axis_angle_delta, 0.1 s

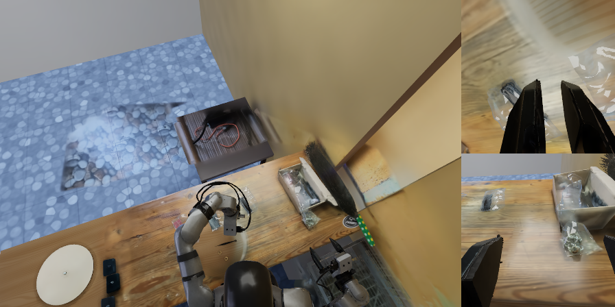R 169 -282 128, 89 38 -25, 38 -92 -5, 80. L 294 29 53, -2 -17 -98, 11 98 -18, 16. Camera 56 47 1041, 48 0 -88, -1 -100 0

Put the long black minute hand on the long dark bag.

right position: 0.0 0.0 0.0; rotation: -0.11 -0.55 0.83 0.1
left position: -2.3 0.9 0.1; rotation: 0.14 -0.03 -0.99 18.7; gripper: 1.6
